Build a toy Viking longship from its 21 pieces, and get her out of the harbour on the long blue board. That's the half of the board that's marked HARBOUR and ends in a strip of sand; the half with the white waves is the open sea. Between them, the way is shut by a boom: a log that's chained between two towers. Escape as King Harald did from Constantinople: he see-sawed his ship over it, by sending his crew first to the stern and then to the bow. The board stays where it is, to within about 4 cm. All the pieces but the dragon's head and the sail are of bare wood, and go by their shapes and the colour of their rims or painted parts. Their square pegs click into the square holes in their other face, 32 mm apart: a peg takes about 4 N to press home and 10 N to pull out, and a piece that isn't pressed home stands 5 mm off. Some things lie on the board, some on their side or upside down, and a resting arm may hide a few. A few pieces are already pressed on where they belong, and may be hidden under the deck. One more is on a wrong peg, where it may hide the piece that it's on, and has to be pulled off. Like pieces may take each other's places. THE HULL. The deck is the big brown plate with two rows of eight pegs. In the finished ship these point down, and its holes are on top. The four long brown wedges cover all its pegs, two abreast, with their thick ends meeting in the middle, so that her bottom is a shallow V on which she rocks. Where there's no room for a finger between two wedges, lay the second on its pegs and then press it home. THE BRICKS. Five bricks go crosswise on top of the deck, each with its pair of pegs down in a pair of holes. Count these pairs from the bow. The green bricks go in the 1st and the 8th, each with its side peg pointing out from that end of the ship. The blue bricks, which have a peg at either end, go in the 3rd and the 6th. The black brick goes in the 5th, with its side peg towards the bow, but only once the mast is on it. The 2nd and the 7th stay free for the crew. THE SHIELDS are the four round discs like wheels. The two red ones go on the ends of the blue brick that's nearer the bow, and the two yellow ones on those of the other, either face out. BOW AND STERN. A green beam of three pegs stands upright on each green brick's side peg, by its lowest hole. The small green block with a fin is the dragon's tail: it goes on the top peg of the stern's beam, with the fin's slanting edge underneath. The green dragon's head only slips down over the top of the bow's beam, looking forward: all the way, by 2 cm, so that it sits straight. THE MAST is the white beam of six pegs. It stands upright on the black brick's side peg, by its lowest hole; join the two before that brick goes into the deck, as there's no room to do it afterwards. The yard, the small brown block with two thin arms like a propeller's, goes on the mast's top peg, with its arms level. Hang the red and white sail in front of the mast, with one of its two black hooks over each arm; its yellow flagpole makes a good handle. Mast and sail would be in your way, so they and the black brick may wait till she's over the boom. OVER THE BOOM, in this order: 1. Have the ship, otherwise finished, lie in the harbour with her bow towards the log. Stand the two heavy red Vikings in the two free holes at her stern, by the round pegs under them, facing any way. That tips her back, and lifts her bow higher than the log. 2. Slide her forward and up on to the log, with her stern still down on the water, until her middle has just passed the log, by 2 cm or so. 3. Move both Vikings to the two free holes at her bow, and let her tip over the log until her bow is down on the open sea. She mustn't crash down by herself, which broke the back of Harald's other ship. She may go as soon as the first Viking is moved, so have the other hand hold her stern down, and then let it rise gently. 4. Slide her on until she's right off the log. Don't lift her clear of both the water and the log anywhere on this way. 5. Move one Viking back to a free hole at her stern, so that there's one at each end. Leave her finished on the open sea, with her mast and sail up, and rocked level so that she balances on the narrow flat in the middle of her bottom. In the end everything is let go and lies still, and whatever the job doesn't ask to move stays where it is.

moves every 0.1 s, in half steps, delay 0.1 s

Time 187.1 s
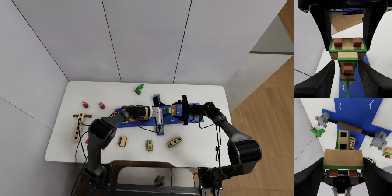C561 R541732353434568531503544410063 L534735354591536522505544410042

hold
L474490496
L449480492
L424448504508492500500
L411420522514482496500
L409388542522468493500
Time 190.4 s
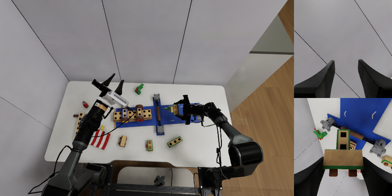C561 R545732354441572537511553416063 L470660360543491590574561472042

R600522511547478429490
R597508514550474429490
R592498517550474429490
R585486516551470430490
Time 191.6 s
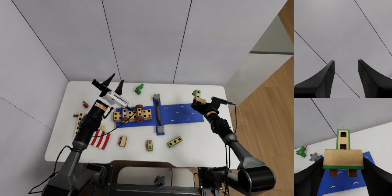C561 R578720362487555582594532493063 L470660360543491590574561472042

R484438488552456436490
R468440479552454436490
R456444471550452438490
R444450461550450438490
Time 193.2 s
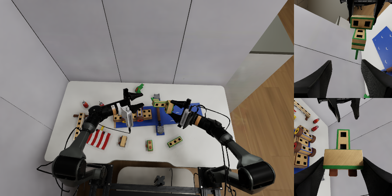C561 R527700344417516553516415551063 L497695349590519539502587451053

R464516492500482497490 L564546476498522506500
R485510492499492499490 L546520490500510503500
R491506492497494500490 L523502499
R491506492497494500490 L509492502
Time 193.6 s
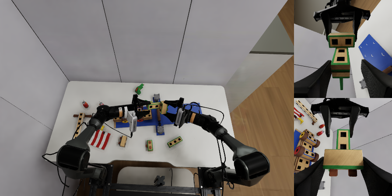C561 R522702344413517546510414551063 L505704344593526525490586449053

R491506492497494500490 L506492502
R493506493 L506492500
R496504496 L506492500
L504494501
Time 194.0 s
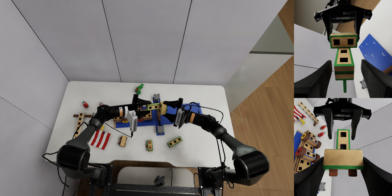C561 R521703343412518544508414551063 L505704344593526525490586450053

L503494500
hold
hold
hold
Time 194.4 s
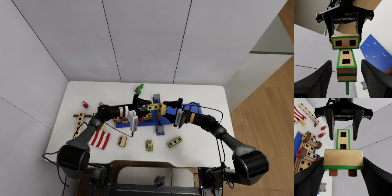C561 R521703343412518544508415552063 L505704344593525526491586450053

hold
L519504506499502499500
L537508509
L547512513
L549514514
L530510511
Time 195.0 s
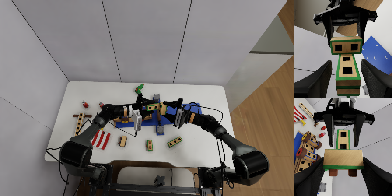C561 R521703343412518544508415552063 L511705345594524524491586450053

L515506508
L504502504500500497464
L501502501501500499465
L500502500500500500479
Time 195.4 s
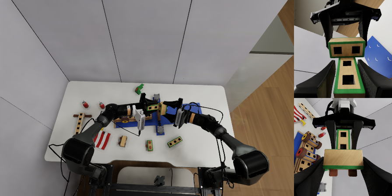C561 R521703343412518544508415552063 L514705347594524525491586450035

L500502500500500500488
L501502499499500499488
L501500499500500500488
L500500497
L500502500
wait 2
R499502499500500500517
R499502499500500500517
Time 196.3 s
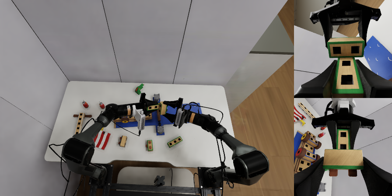C561 R521703343412518544509415552065 L514705347594524525491586450031

R500502500500500500511
hold
R503502503
R503502503
R522498493
R544494483
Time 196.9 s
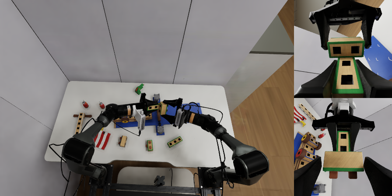C561 R521703343411517543508415552078 L514706347594524525491586451031

R556490473
R559486467
R538490475 L491500522501492501490
R517496483 L486498543506482502490
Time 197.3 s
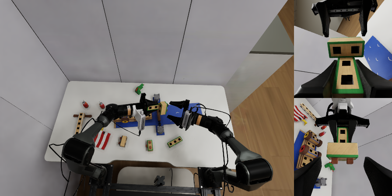C561 R529701340412517544509415551078 L514706347594524525491586450031

R505498491 L464498588513464506490
R502498494 L446494624520450510490
R502498494 L418496646522438517490
R502498494 L399498656521430521490
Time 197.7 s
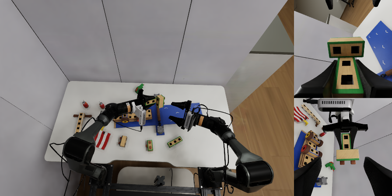C561 R531701339412517543509415552078 L509707360586527544496589454031

R501498496 L378506646514428526490
L363514635509428529490
L349524612499430534490
L341532594491430537490
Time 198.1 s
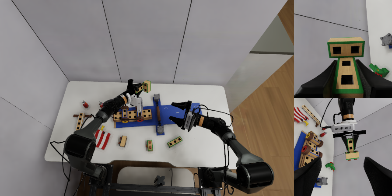C561 R531701338411517543509415552078 L490711382557535575500591458031

L335546565480434538490
L331558542468436539490
L337572505454442537490
L347580476442450534490
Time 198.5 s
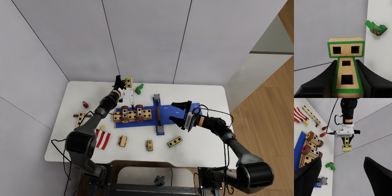C561 R531701338411517543509415552078 L463721392516554582499584445031

L375584439431460524490
L397582417425468519490
L434572393420482509490
L461562382416490501490
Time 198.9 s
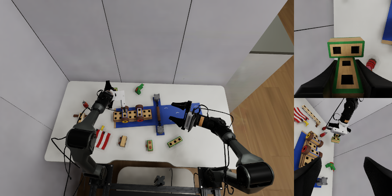C561 R531701338411517543509415552078 L443736381489583554506555417031

L491544377419502489490
L513532377421508480490
L518534411444510482490
L514540443464510487490
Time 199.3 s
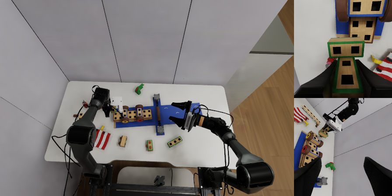C561 R531701338411517543509415552078 L442744361494599511509511401031

L504528477484506494490
L498514490494504498490
L494504498
L493500499
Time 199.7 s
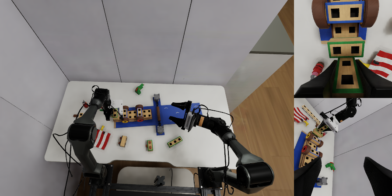C561 R531701338411517543509415552078 L444748356499600500507500400031

L493500502
L493498502
L493498502
L496498502
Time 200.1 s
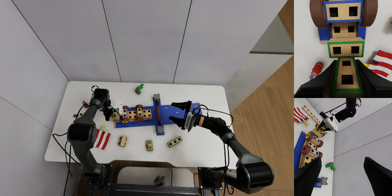C561 R531701338411517543509415552078 L443749356499600500507500400031

hold
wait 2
L497500500
L499502499
L497504500
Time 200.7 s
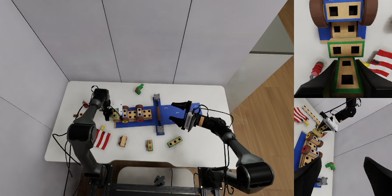C561 R531701338411517543509415552078 L443749356499600500507500400031

L499504501
L497504503
L497504503
L499508501
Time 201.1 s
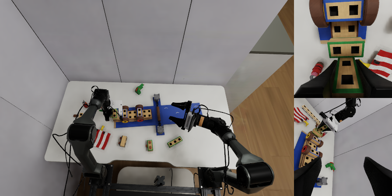C561 R531701338411517543509415552078 L443749356499600500507501400031

L497510500
L490522499500500492490
L483532498501500484490
L483538498500500476490
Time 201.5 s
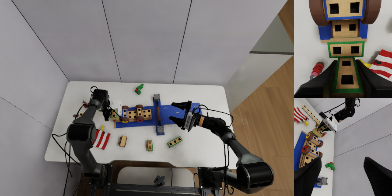C561 R531701338411517543509415552078 L442751356501600501506501400031

L486538498500500473490
L494530500499500480490
L504520501499500489490
L507512501
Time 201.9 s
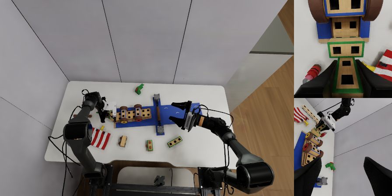C561 R531701338411517543509415552078 L438755356513599503507502400031

L508508500
L507508498
L507506498
L505506497
L505506497
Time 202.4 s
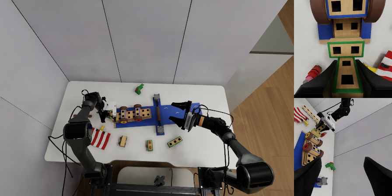C561 R531701338411517543509415552078 L438756356514599503507502400031

L504506498
L504506498
L504504498
L504502496
L505498494
L507498493
L509500492
L511500491
L512498489
L512498489
L512500489
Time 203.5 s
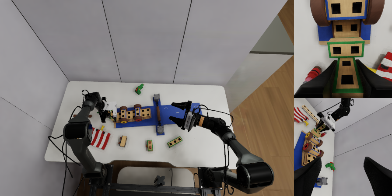C561 R531701338412517543509415552078 L439756356514599503507502400031

L508500491
L504502496
L504502496
L503504497
L503504497
L503502497
L504502496
L504504496
L503502497
L503502497
L503502497
L503502497
L503506497
L503510497
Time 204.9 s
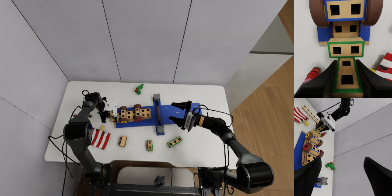C561 R531701338412517543509415552078 L440756356514599503507502400031

L502516494496502502490
L502518489493504502490
L505530480489504501490
L504540471486504501490
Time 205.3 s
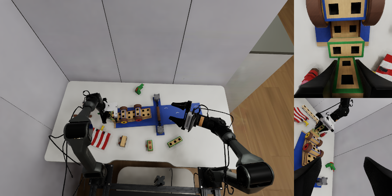C561 R531701338412517543509415552078 L440757355514599502508501400031

L504542469485506502490
L505540467483506501490
L504536469486506501490
L504534469486506501490
L502516486493504502490
L501496501501502501490
L500494503503502500490
L500494503
L500494503
L500494503
L501496501
L501496501
L500494503
L500494503
L500494503
L500496503
L501496501
L500496500
L500496500
L500496500
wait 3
L500498500501502501514
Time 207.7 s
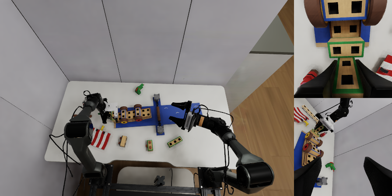C561 R531701338412517543509415552078 L440758355514599501508500400031

L500498500501500501512
L499498501501500501508
L495498503
L492498503
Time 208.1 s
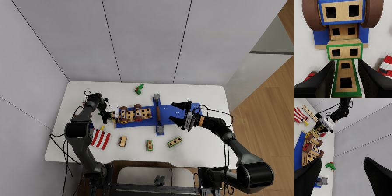C561 R531701338412517543509415552078 L441758355514599501505500400041

L492498503
R499502526500510500509 L490476502
R496502550500520497509 L487454502
R491518594493540493505 L487436502
R488534628487556491500 L486430504
R483572621472562480500 L490450502
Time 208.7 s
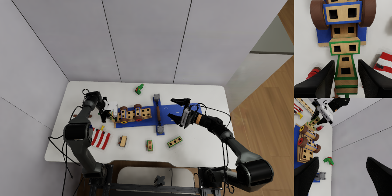C561 R530703347418521554513415552087 L440752355514599501505501400041

R482604599459562471500 L492474500
R471632544443550465500 L494490500
R465646501434538463500 L495494503
R459642450431522463500 L495494503
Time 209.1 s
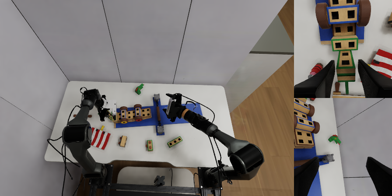C561 R526720360445548568518427566087 L440748355514599501505500400041

R454634419433510464500 L495494503
R451618389434500466500 L496496504
R450604373433492470500 L497496503
R452584364438488474500
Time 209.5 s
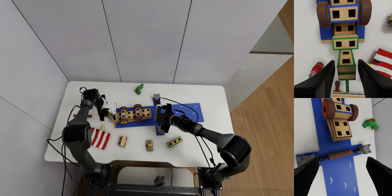C561 R519743346463580547510454588087 L439747355514599501506501400041

R455570361441482477500
R460554365446482479500
R463544370451480483500
R469544400462484488500
